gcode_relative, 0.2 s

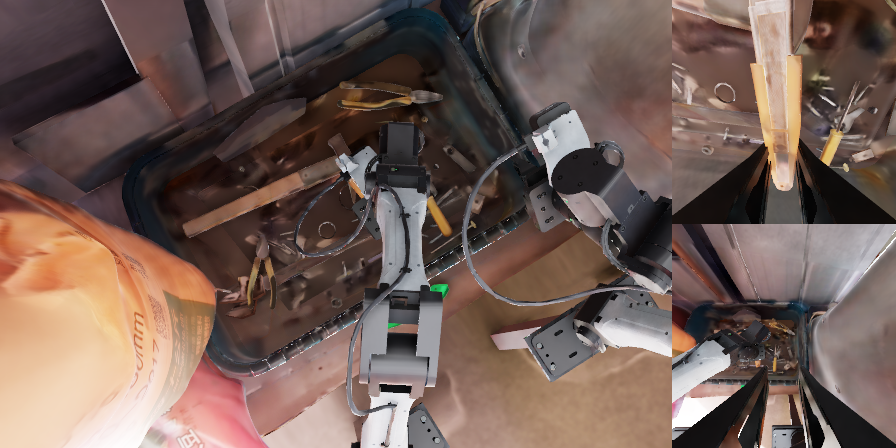R 248 -150 1171, 70 0 -71, 0 -100 0, 34. L 328 -14 790, 4 4 -100, 11 -99 -4, 27. Camera 164 174 2222, 13 -8 -99, -52 -85 0

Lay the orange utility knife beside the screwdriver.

T1 G91 G1 X0.0 Y0.0 Z0.0 A0.0 B0.0 C0.0 S34.8
T2 G91 G1 X-11.0 Y-15.5 Z-20.6 A-0.3 B0.9 C-3.6 S0.0
